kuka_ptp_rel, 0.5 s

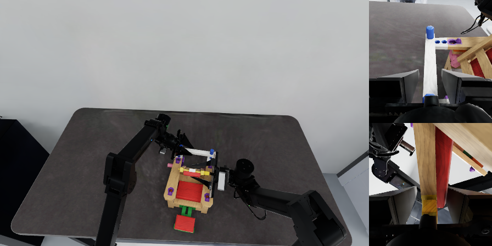R joints 27 97 40 56 -56 -31, 299 7 194, 11 99 -1, -87 9 -48, 41. L joints -16 136 120 -60 60 -110, 437 17 128, -15 -86 -49, -99 12 9, 36. Camera -55 41 886, 66 1 -75, 4 -100 2

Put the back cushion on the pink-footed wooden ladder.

R: GRIP(40.8)
L: PTP_REL {A1 3.16, A2 -5.63, A3 1.52, A4 -10.66, A5 -4.10, A6 7.36}
L: GRIP(37.1)
